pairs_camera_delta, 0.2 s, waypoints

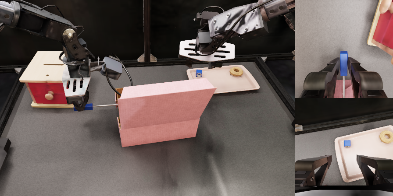R 165 -102 754, 4 23 97, 99 8 -6, 51. L -179 20 650, 0 73 69, -16 -68 72, 14. Camera 530, 0 -73 -69

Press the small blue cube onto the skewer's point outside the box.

R: position x=+7 y=+3 z=+7 rotation rx=+1.4 ry=+1.6 rz=-0.3 grip=-1 | L: position x=+0 y=+0 z=+0 grip=-14
